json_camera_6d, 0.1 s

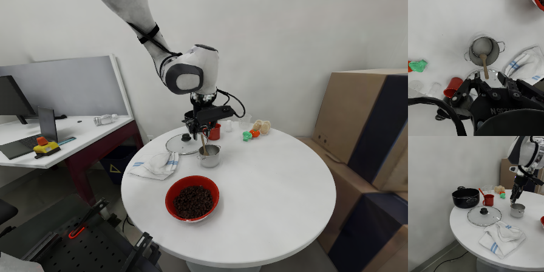R -11 1 622, -5 77 64, -89 25 -37, 52. Camera 399, -7 -89 -44
{"arm": {"position": [-0.011, 0.001, 0.622], "rotation": [0.447, 0.587, -0.675, -0.893, 0.254, -0.371], "gripper": 0.052}}

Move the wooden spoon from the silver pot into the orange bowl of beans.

{"arm": {"position": [-0.009, 0.014, 0.634], "rotation": [0.447, 0.584, -0.678, -0.893, 0.253, -0.372], "gripper": 0.012}}
